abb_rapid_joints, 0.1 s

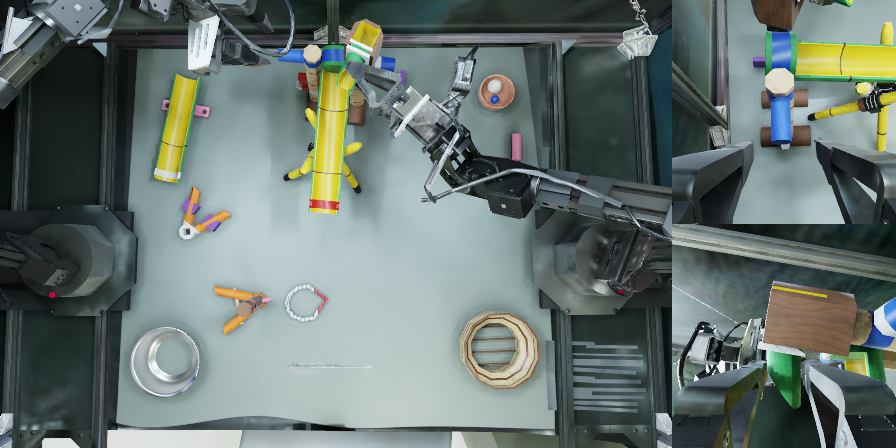R joints -24 4 39 27 -51 62, 265 -29 247, 69 73 5, 15 -7 -99, 25. L joints 55 10 -1 141 -65 -105, 317 100 218, -6 -66 -75, -99 13 -4, 42. Camera 3 -2 854, 7 0 -100, 0 -100 0
T_ROB_R: MoveAbsJ [-24.2,4.4,39.0,27.0,-50.8,61.7], vmax, fine, tool0;
T_ROB_R: g_MoveTo 25.4;
T_ROB_L: MoveAbsJ [55.2,9.6,-0.9,140.7,-64.6,-104.9], vmax, fine, tool0;
T_ROB_L: g_MoveTo 42.0;

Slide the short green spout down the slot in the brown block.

T_ROB_R: MoveAbsJ [-24.3,4.2,39.3,27.2,-50.1,60.8], vmax, fine, tool0;
T_ROB_R: g_MoveTo 22.1;
T_ROB_L: g_MoveTo 41.8;
